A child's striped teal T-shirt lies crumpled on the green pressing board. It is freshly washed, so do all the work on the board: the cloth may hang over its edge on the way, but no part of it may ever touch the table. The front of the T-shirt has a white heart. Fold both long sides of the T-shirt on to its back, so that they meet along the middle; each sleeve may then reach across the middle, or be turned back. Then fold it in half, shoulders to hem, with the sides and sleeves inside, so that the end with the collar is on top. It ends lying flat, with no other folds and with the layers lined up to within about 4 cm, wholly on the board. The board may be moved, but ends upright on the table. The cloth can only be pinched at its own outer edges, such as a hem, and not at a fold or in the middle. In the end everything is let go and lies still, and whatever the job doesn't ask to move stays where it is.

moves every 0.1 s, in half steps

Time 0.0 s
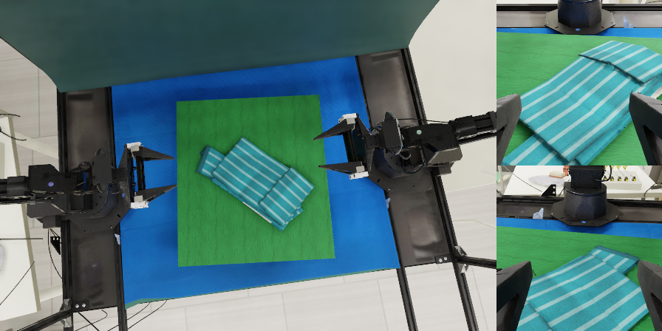C578 R542690297401501487487494599062 L457694287599510513513499401063

R491504493505498493464 L508506501503500508464
R484510486508496483464 L516510500506502515464
R471514476514492472476 L528514502511502526476
R464508467519488468495 L536510503512504530494
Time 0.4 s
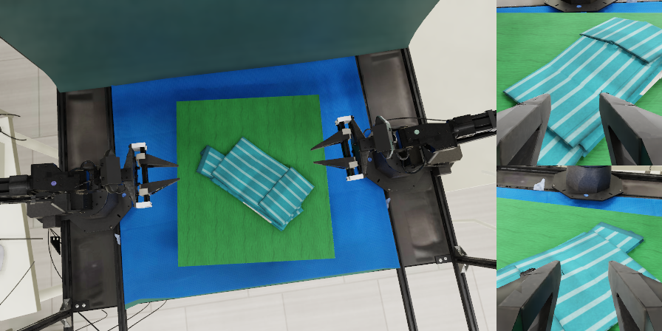C578 R539694295402515485483490598027 L459698287597521513512504401027

R463508464521488465500 L538512503514506532500
R463508464521488465500 L538512501514506532500
R463508464521488465500 L536512501512508532500
R464508467523488465500 L534510501512508530500
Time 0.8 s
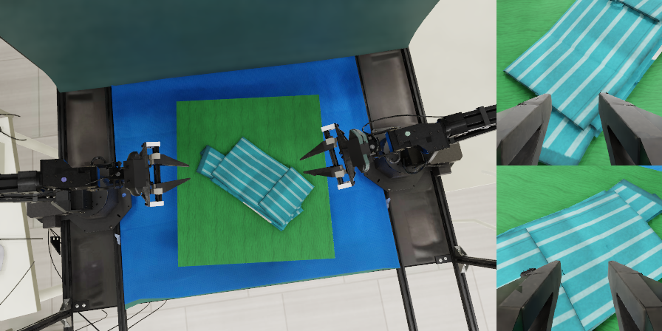C578 R533698290409537482475483595027 L464702288591539512507514401027

R466508469523488467500 L534510501510510530500
R468506469523488467500 L535512499508512529500
R468506469523488467500 L533512499506514529500
R470504470523488467500 L530510504504514527500
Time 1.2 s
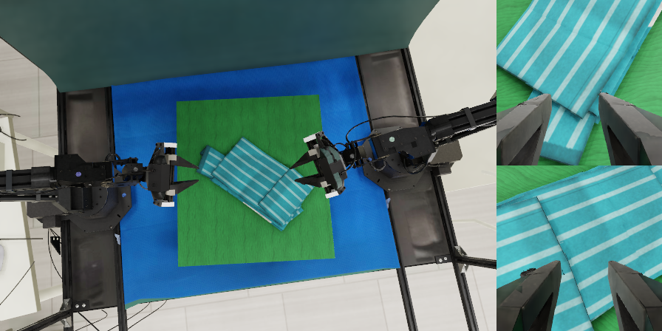C578 R527703285424563484462476589027 L469708287581558508493522403027

R472506472523488467500 L528510504500516526500
R472506472523490467500 L528510504499516524500
R471506474523490467500 L528510504497516522500
R473506474525490467500 L528508502495518520500
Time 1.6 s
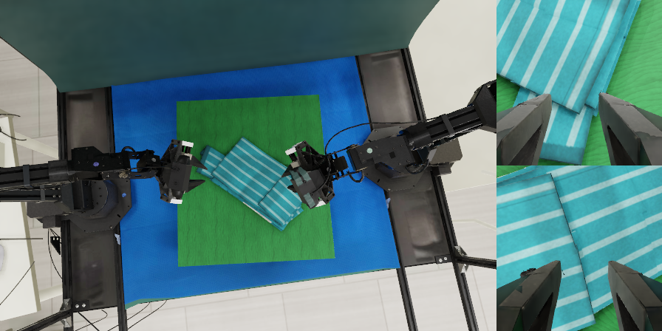C578 R523708281442581491451474583027 L473712288570571499478520404027

R475504476525490467500 L528510502491520519500
R477506477525490467500 L526510504490522517500
R479504479523490467500 L524512501488522514500
R479506479523492469500 L524508501484522512500
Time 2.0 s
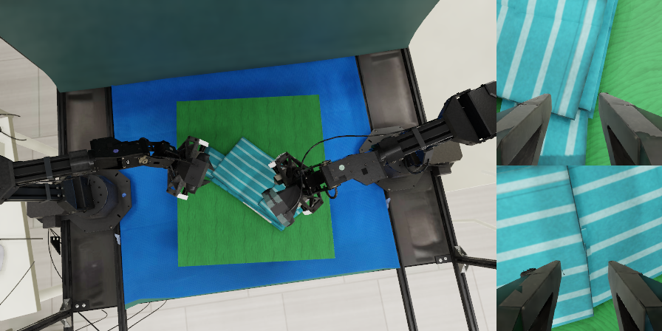C578 R520713278463593501440475576027 L477717288559580486462512408027

R481506479525492469500 L524510499482524512500
R480504481525492469500 L524508501481524507500
R486494486515494482500 L518498501486516502500
R488492488512496484500 L514496502484514500500
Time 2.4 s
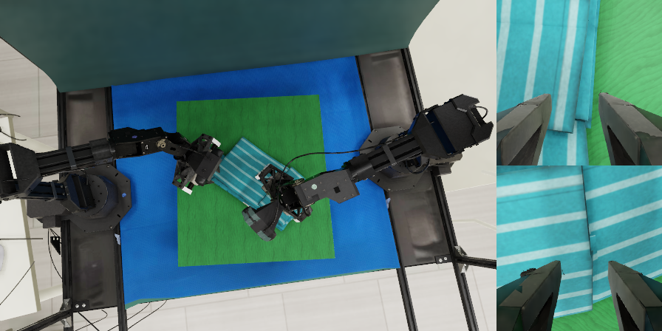C578 R518718276480597512433477571027 L479721288551582472450501413027

R488490488512496484500 L516496500484514500500
R490492488514496484500 L514500500484514500500
R493486489509496491500 L512490500488508496500
R493486491507496493500 L510490499488508496500
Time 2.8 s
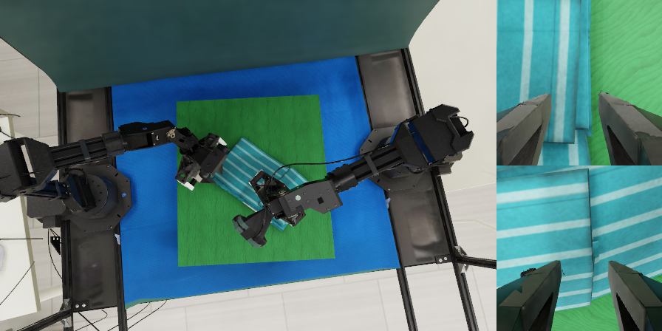C578 R516720275492598519429480568027 L480724288546580461443493418027

R491488491507496491500 L512490500487510494500
R491490489510496487500 L512496500484510496500
R493490489512496488500 L512494502484510496500
R495484489507498495500 L510490501489506494500
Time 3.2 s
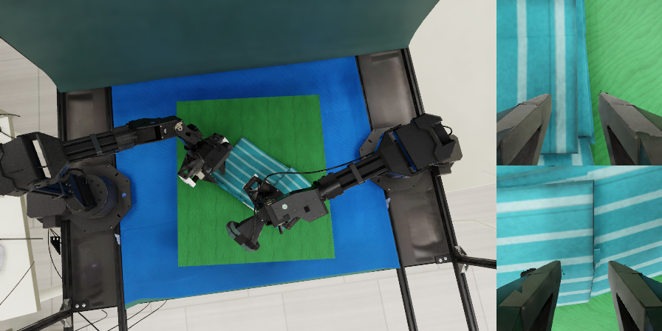C578 R515723274502596526426484566027 L481727287543576451438486423027

R497478492 L508484503495502495500
R497474494 L508480501497500494500
R497474494 L508480501
R497474495499498506500 L506480501
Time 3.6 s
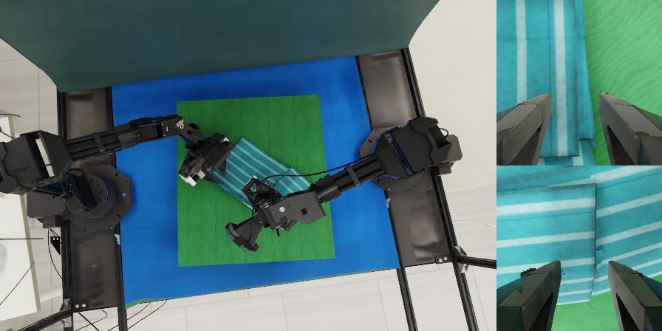C578 R515723274503596527426484565027 L482727287543575450437485424027

R497474495499498506500 L506480501
R499478496 L504482503
R501482496 L502486500
R500486498 L502490502
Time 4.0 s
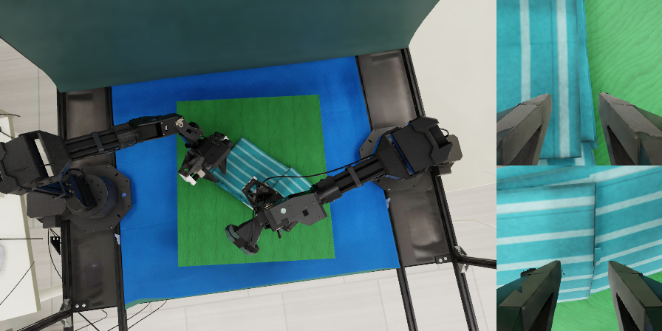C578 R515721273502596527426483565027 L482725288544574449437485424027

R500488502 L502492500
R500492500 L500496500
hold
hold
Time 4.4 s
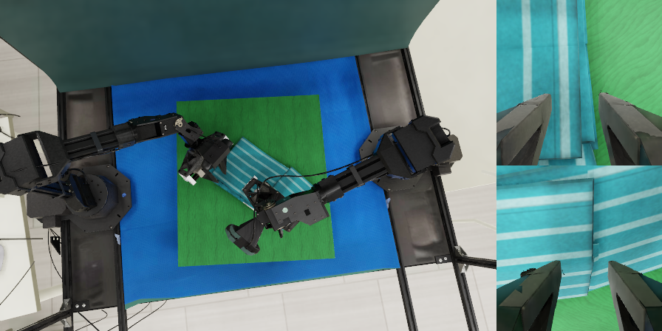C578 R515720273501596527426483565027 L483724288544574450437486424027

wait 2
R497516504 L501518496500498502500
R495530505 L501534496
R495536507 L497542494
R499540510 L495546489499498504500
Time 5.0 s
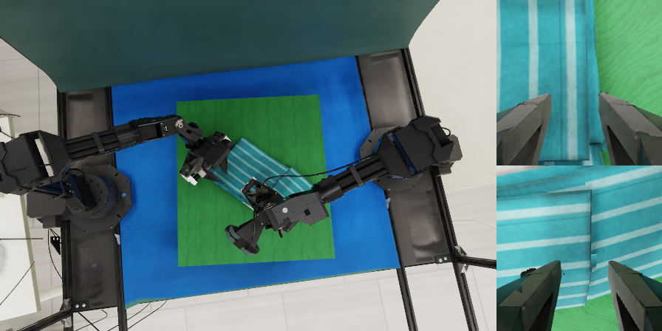C578 R514722273498597526426482564027 L483727288546574451438488422027

R500536512 L494536487
R500538512501502494500 L495534489
R503538510501504494500 L494532487
R503542510503504494500 L493534489497500506500
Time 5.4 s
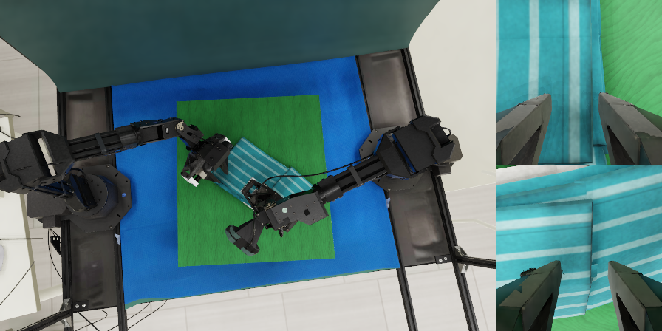C578 R513724273497597525425481564027 L483730288547574452439488422027

R502544512503504494500 L493534489497500506500
R502544512503504494500 L493534489
R504540513503504492500 L494530487
R504534513503504492500 L491528489497502506500
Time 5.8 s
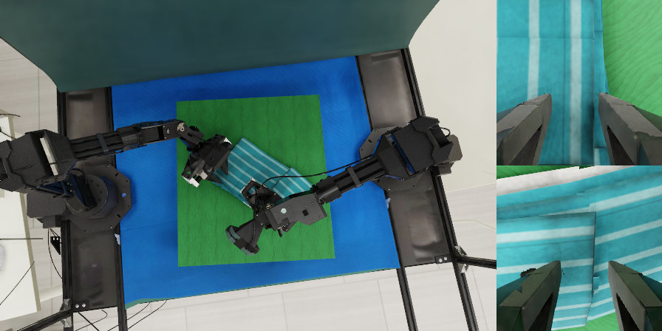C578 R513727272497597525425481564027 L484732288548574452439488421026

R504528513503504494500 L491524489497502506500
R504528513503504494500 L491524489499502506500
R504526513503504494500 L491524489499502508500
R504524513503506494500 L490526488499502508500
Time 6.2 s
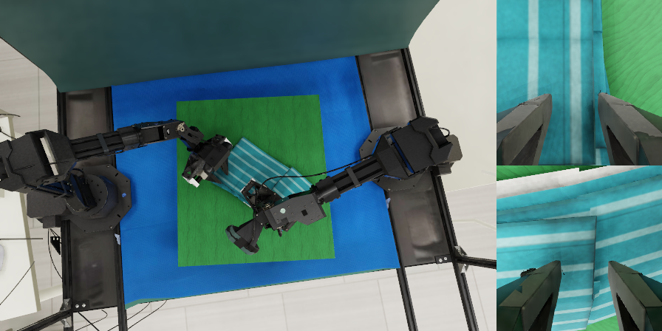C578 R513728273498597526425482564027 L484732288548573452440489421026

R503520510503504494500 L491522491499502506500
R501512506 L491522491499502506500
R502506502 L491522491499502506500
L489522490499502508500
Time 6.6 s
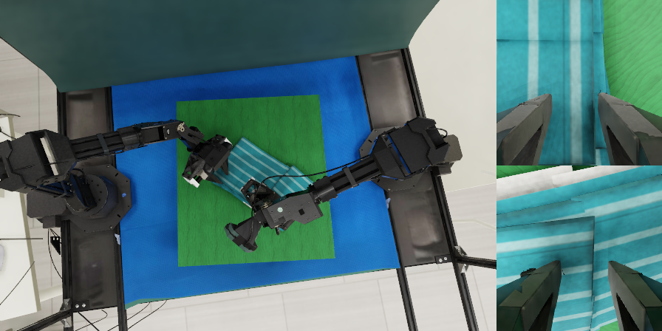C578 R513730274500596527426482565027 L484732288549573452440489421026

L491520491499502508500
L489522490499502508500
L489522490499502508500
L491522491499502506500
L489522490499502506500
L489522490499502508500
R500508498 L489522490499502508500
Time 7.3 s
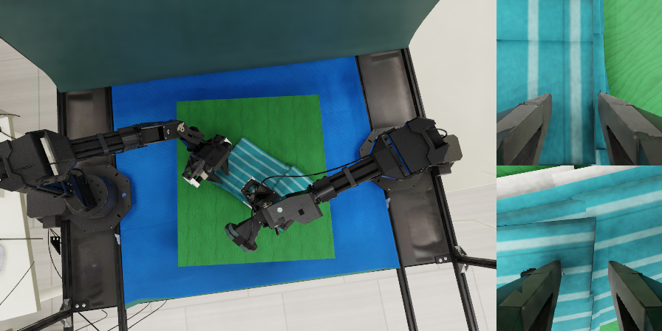C578 R514730274501596527426483565027 L484732288549573452440489421026

R500512498 L489522490499504508500
R500512500 L489520490499504506500
R500510500 L489520490499502508500
R502510500 L489524490499502508500
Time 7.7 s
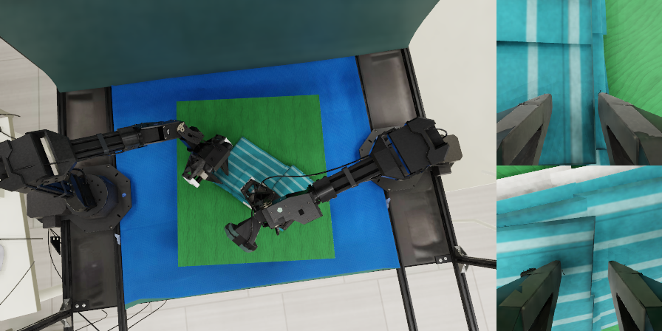C578 R513730274500596527426482564027 L484732288549573452440489421026

R502510500 L489522490499504508500
R502510500 L489522490499504508500
R502508500 L489522490499502508500
R502508498 L489522490499502508500
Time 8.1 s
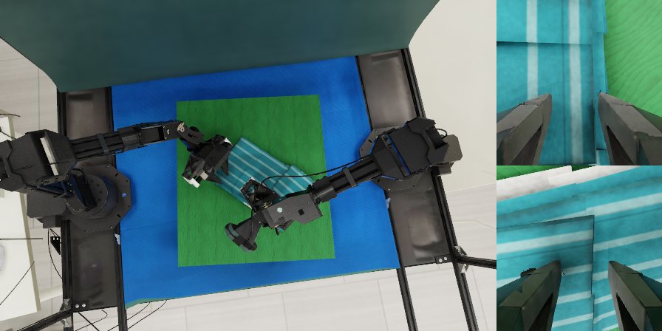C578 R513730274500596527426482564027 L484732288549573452440489421026

R502506498 L489522490499504508500
R502508500 L489522490499504508500
R502508500 L489522490499502508500
R502508500 L489520490499502506500
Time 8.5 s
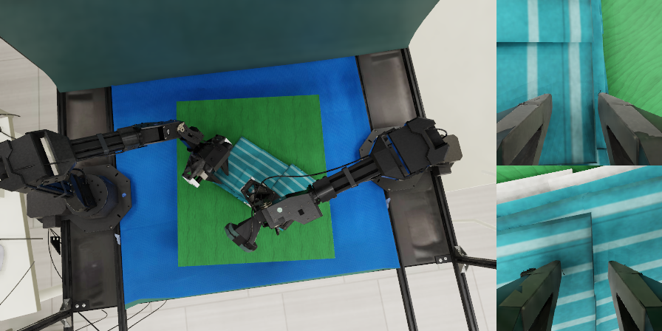C578 R513731274500596527426482564027 L484732288549573452440489421026

R502506498 L489522490499502508500
R502506500 L489522490499502508500
R502506500 L489522490499502508500
R502506500 L489522490499502508500
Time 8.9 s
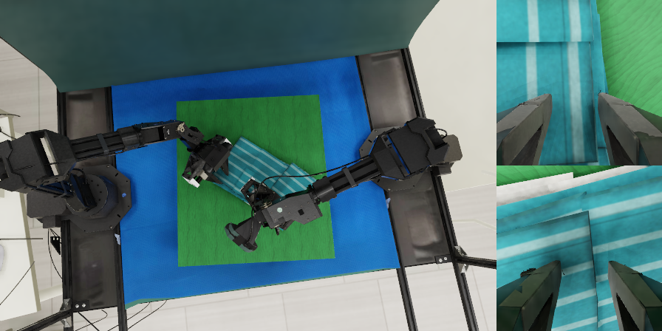C578 R513731274500596527426482564027 L484732288549573452440489421026

R502506500 L491522493499502506500
R502506498 L489522492499502508500
R500496498500500500473 L491504491499502508474
R500484500498500500473 L489484490499502508474
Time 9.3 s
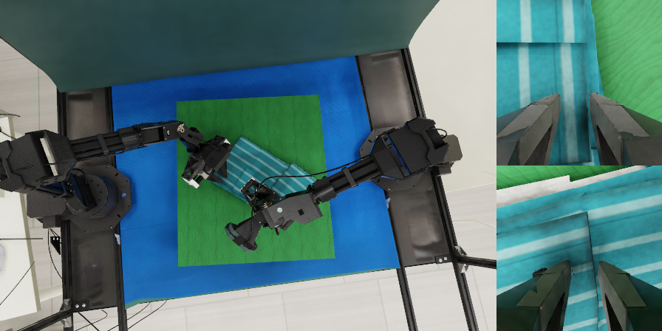C578 R514731274501596527426482565014 L483732287547574451439487422014

R500486500500502500486 L493488495499502506485
R500486498500500502489 L496490499500502502489
R494486499497500504489 L500492502500500500490
R495486495497500504489 L502492502500500498490
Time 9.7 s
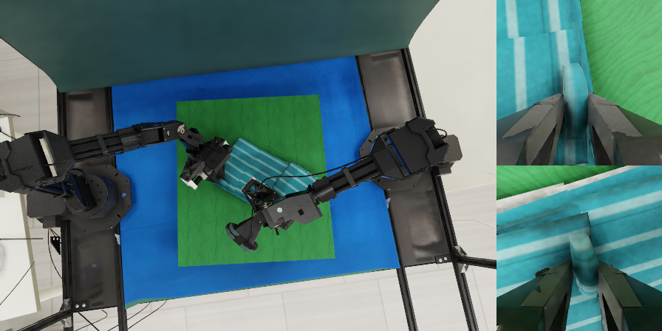C578 R515731274502596528426483565012 L482732286544575451439485422012

R494486497 L504492503
R494486497 L504492503
R494486497 L504492503
R494488497 L502494502
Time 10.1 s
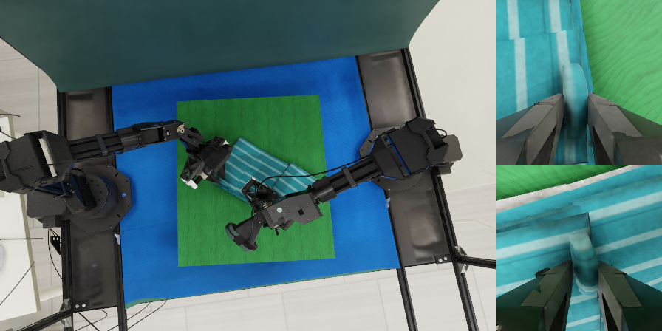C578 R514730274502596527426483565012 L482731286545574451439486422012

R496490499 L502496502
R498492500
R500494500
R500494500
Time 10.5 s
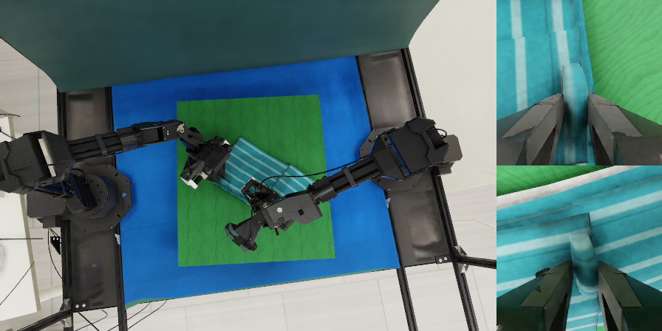C578 R514730274501596527426483565012 L483731286545574451439486422012

hold
hold
hold
hold
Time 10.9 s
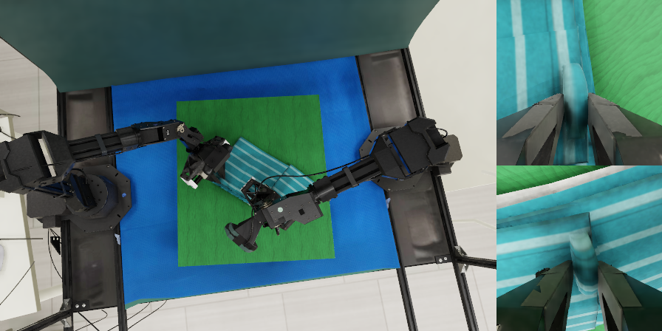C578 R514729274501596527426483565012 L483731286545574451439486422012

hold
hold
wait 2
R501490504488498510490 L501486504500498502490
R505480509477496521490 L501474504
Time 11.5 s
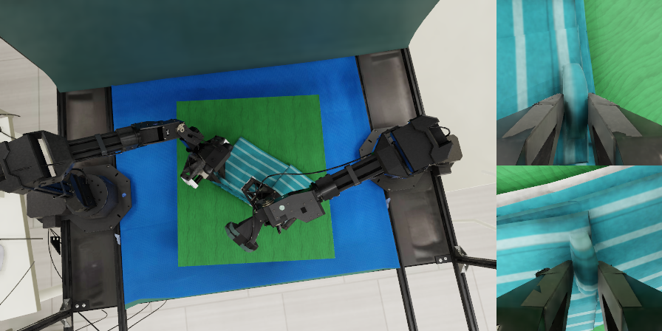C578 R513727274496597522426482565012 L483729287545574451440485422012

R510478514468494526490 L505462507498498502490
R512480514466494526490 L505458509
R512480512466494526490 L503456508497496504490
R515482510466494524490 L505452509495496503490
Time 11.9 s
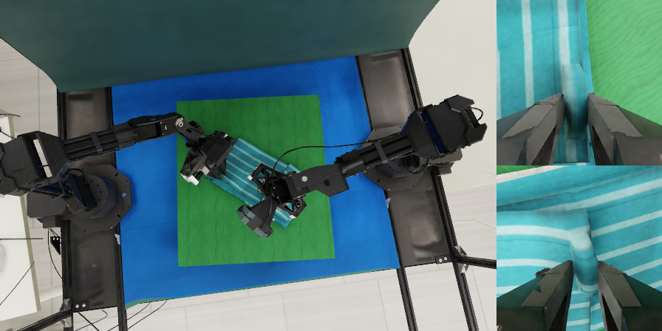C578 R514721276480598504427482566012 L484723288545574450441483421012

R514480512466492524490 L505452511493494505490
R514480512465492521490 L506448513493494505490
R513476510463492521490 L508444513493494505490
R513474510463492521490 L508442513491494505490
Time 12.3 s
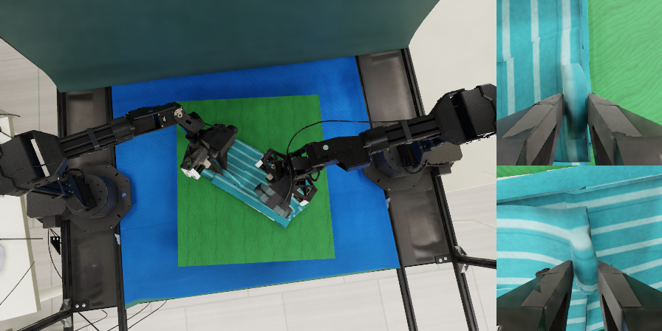C578 R516712279463591480425484564012 L485713290545573448446476419012

R513474510463492519490 L509442511491494507490
R511474510461492519490 L509442511491494507490
R511472506461492517490 L509440507489492507490
R510470501459490517490 L509440507489490509490
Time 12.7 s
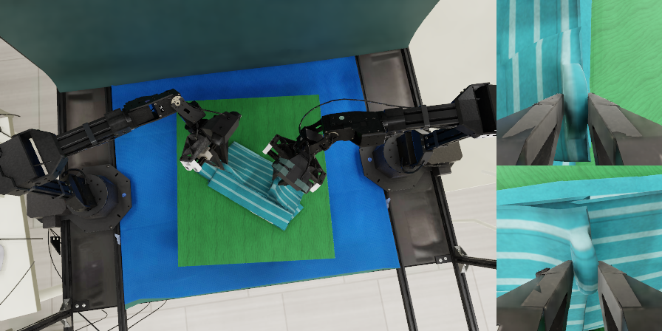C578 R518703281452577458422485561012 L487701291545571446452468418012

R507458493460488515490 L506434499484490510490
R508454489458486510490 L507426491482488510490
R507444481458484508490 L507420481481486509490
R505436477458482508490 L506412475479484509490
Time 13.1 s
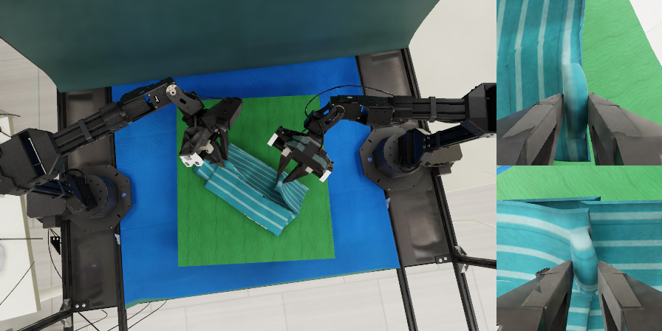C578 R520694280450563441418489557012 L487690290546568443461458418012

R500424472460480511490 L503404464477486509490
R496416469460480511490 L502396458475486507490
R491410462465480507490 L499392447473486508490
R488410458467478503490 L496390443471486508490
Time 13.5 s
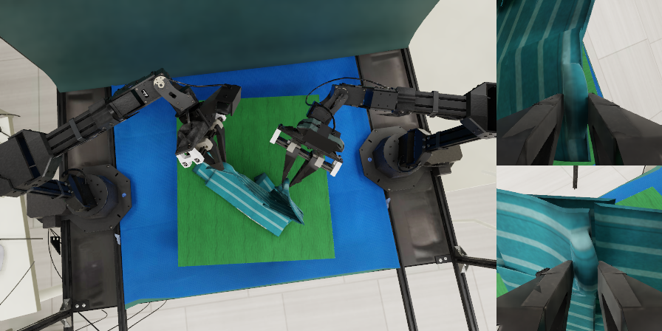C578 R521675275455543422412492547012 L488671284549561437477440424012

R482408453471478502490 L493386434467486505490
R479406449474480498490 L492384430465486505490
R480404439476480497490 L488386426465488505490
R479404432480480497490 L488384424465488503490
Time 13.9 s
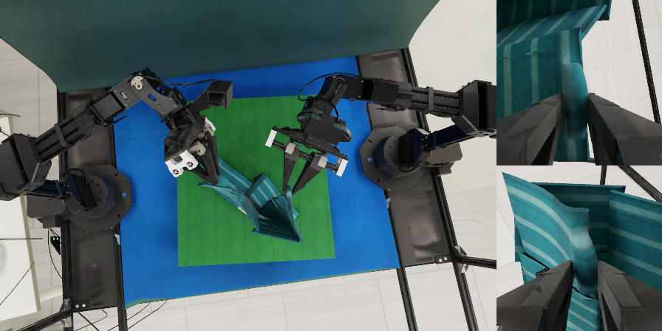C578 R519655268462531413408494538012 L486651273553549431489423437012

R480402428482482498490 L489384422465490503490
R478402426482484496490 L490384424467492501490
R477402422484486496490 L489386422472494500490
R477402420486488496490 L489386420474496500490
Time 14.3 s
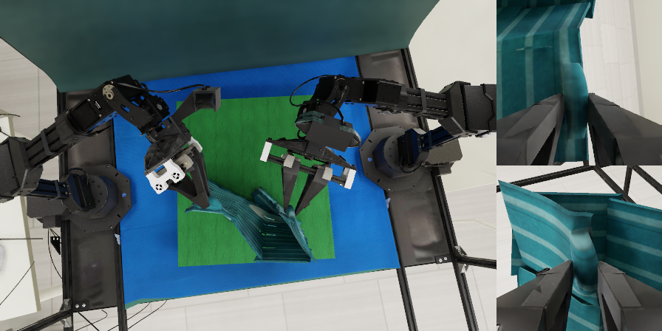C578 R518635256468524408405496531012 L484631261556537426496412453012

R477402418488490496490 L491384418478498499490
R477406418490492497490 L493388420480498497490
R480448441495494495490 L503434450488498498490
R483486465497496495490 L509476477
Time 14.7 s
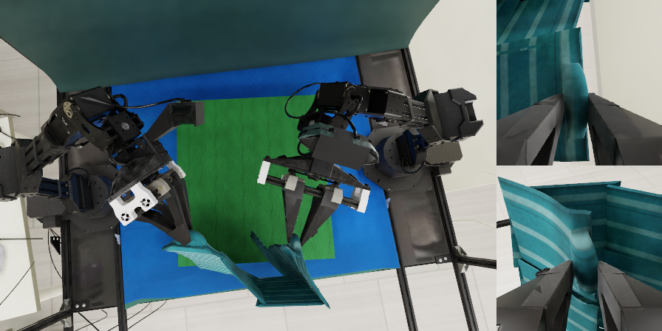C578 R517619246471520406404495528012 L481614249557528423496407463012

R482512485499496494490 L514502498
R481518489499498492490 L516506502
R481520491497498492490 L516508502
R483518490497498492490 L516508500
